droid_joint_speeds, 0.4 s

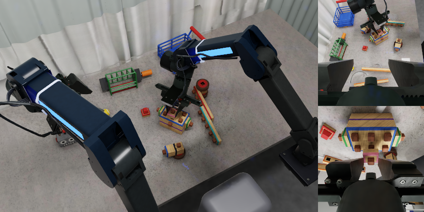R joints 22 140 103 -56 -28 -99, 374 -15 102, -24 43 -87, -86 -50 -1, 31. L joints 20 105 103 -90 45 -67, 356 248 366, 18 -67 -72, -98 -5 -20, 65. Camera -169 354 1037, 51 -29 -81, -51 -86 -1

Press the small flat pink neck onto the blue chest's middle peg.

[-0.01, 0.00, -0.03, 0.03, 0.00, -0.01, 1.00, 0.00, 0.00, 0.00, 0.00, 0.00, 0.00, 0.21]
